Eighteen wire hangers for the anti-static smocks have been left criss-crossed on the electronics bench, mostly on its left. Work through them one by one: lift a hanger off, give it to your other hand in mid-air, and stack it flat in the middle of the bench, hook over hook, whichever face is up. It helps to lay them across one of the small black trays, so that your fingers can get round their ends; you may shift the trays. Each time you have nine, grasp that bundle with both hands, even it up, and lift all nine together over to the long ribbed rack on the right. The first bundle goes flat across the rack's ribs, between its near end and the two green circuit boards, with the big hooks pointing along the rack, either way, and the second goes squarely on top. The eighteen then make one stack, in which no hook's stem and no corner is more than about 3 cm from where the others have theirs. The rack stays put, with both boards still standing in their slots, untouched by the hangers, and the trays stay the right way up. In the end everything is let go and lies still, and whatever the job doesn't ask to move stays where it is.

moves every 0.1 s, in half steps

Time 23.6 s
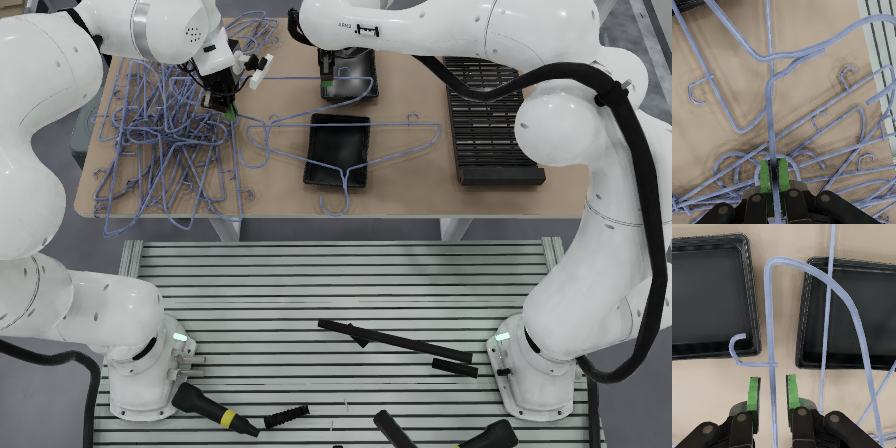C564 R498708436500600500500500400020e584626352 L448708412507599489469492405004e408602310

hold
R500500500500500500480
R502500500500500500480
R502500500500500500482
R500500500498500500491
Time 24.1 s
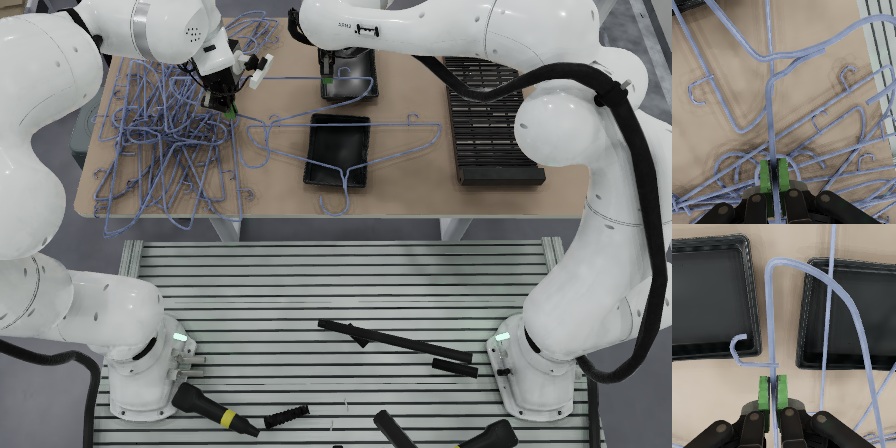C564 R498708436500600500500500400004e584626352 L448708412507599489469492405004e408602310

R500500500498500500495 L500500500500500500516
R500500500500500500495 L500498500502500500516
R500500500500500500495 L496470504502490502515
L492442508502480502506
L487446511500472502500
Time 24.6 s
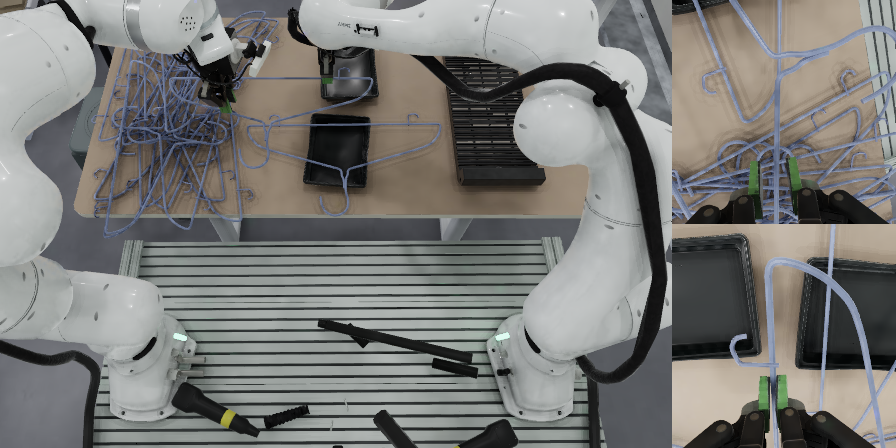C564 R498708436500600500500500400004e584626352 L447700414507599491479493402020e407602308

L483474513500466502500
R520502491 L481500517502462502500
R541504484 L481498521504462502500
R555504479 L479500519502462504500
R551504477 L477502519502462504500
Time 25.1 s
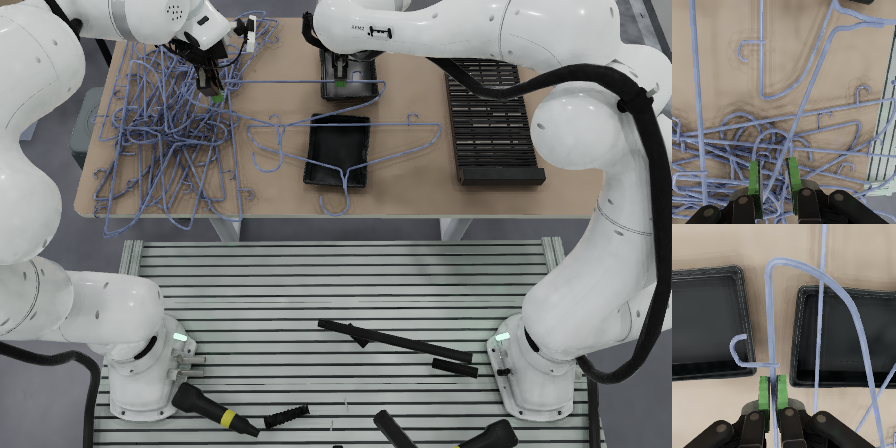C564 R507709434501600500499500400004e588621348 L442699419508600495514494401020e407602308

R545508476 L479506519502464504500
R547508478 L479508521502464502500
R549506479 L479510519500462504500
R549506479 L481512519500462504500
R545510478 L483514519500464504500
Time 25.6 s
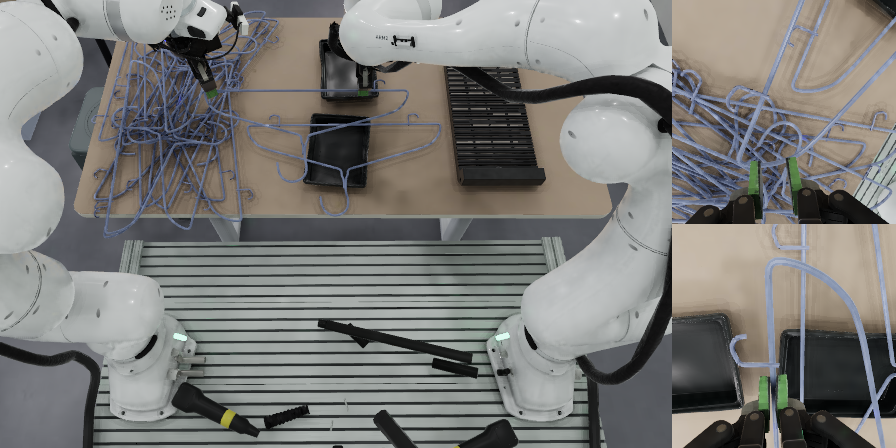C564 R519710428501600500499500400004e593614339 L436701423507600498547495412020e407602311

R545514478 L481514521502464504500
R545520480500500498495 L479514519502462504500
R543524482 L483514519500462504500
R539532484 L483514517500464504500
R537534484 L481514521500464504500
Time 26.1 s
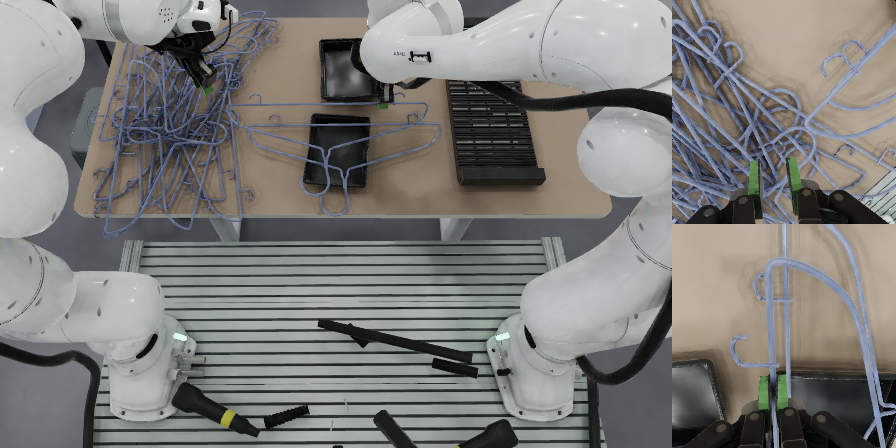C564 R530716424502600499499499400004e596610333 L431704428504600500574497433020e407603314

R535538484 L481512519500462504500
R529536487 L483512517500464502500
R520524491 L491508512500480502500
R508508498 L489508513500478502500
R498496498 L483510517500468504500
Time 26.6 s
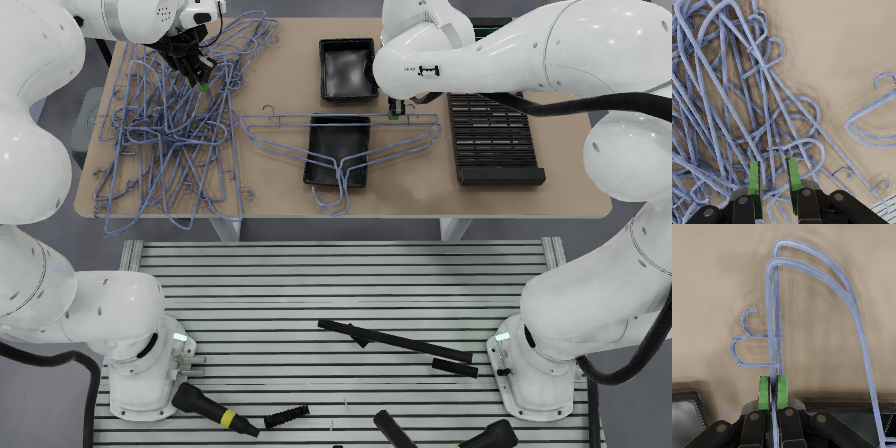C564 R536722422502600500499500400004e597609331 L427707432503600501590498456020e406603318

L479514519500466504500
L485512517500470502500
L489508511500476502500
L491506510500482502500
L491508510498484502500
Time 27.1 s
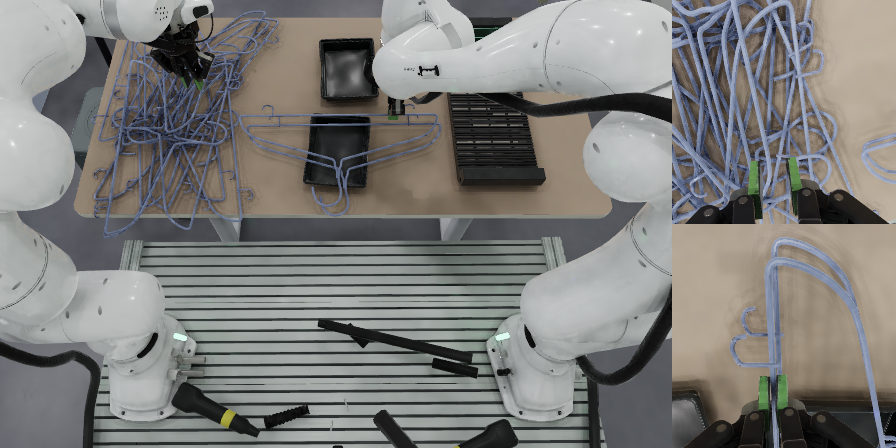C564 R535722422502600500499500400004e597609331 L424710435501600500598499478020e406604322

L491508510498484502500
L489506511500484502500
L492504506500486502500
L494502504500494502500
hold
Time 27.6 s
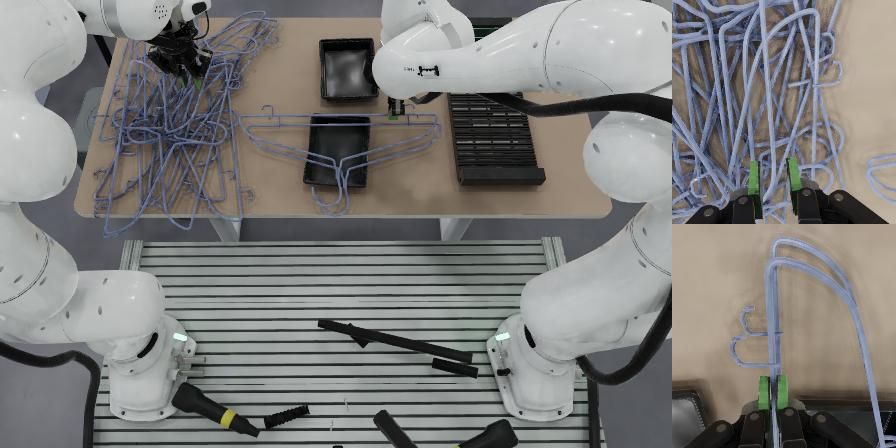C564 R535722422502600500499500400004e597609331 L422711436500600500599500488020e406605324

hold
hold
hold
R512510495 L500522500
R522520491 L500544500
R522526493500498500495 L500558502
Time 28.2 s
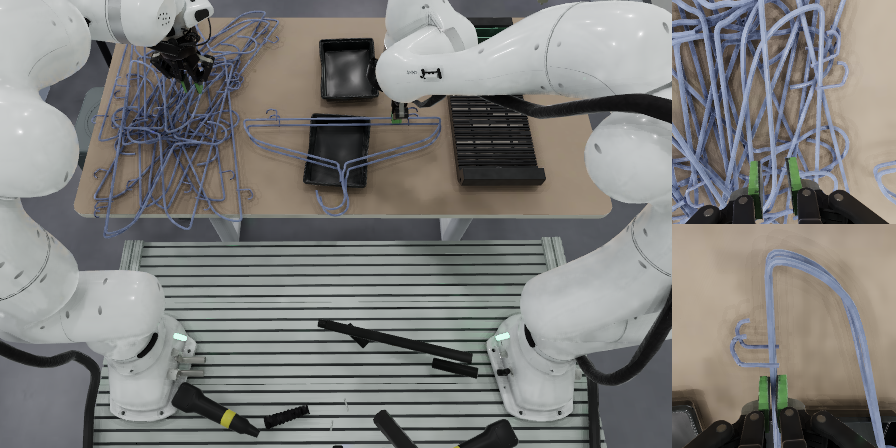C564 R538724420502600499500499400004e598609330 L422717436500600499599500488020e406606326

R512522497 L500552502
R502516500 L500536500
R500516502 L500528500
R500512504 L500522502
R500506504 L500518502
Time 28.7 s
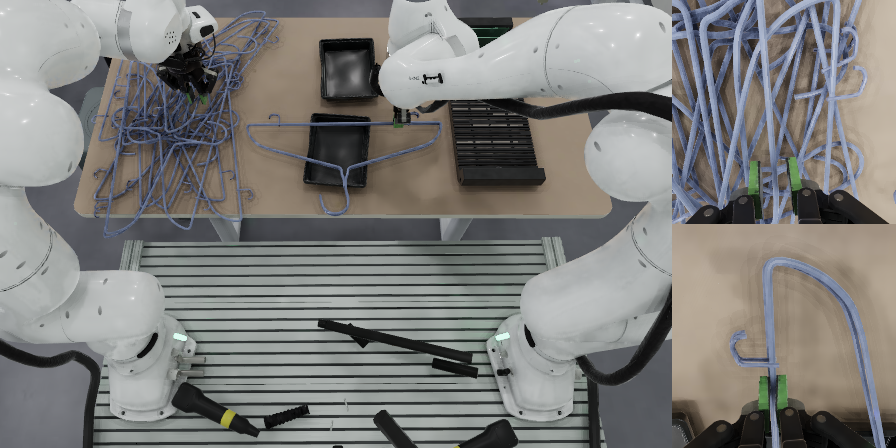C564 R539727420502600499500499400004e598609331 L422725436500600499599500488020e405607330

R500506502502500500516 L500510502
R500506502502500500516
R500506502502500500515 L500498500502498500480
R500502502500500500507 L500500500500498500480
R500478502 L500500498500500500483
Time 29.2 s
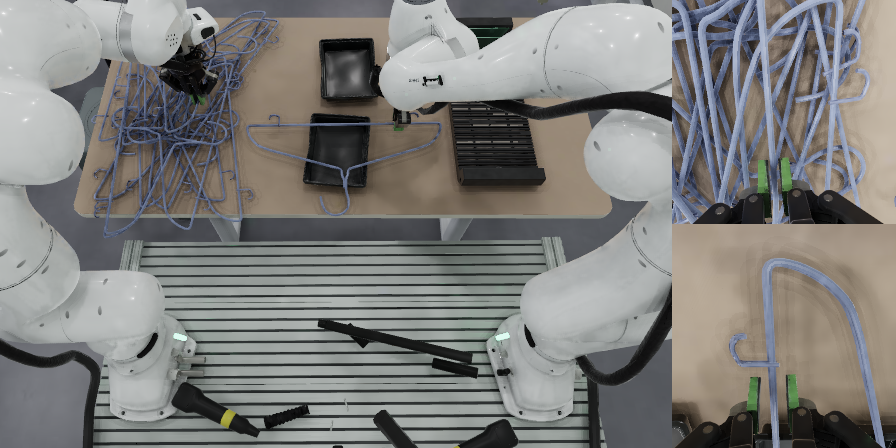C564 R539727420502600500500500400019e598609331 L422726436500600500599500489006e405607330

R500458500 L498500500500500500492
R484440503
R468440508
R453456514 L500480500
R453470518 L500460500
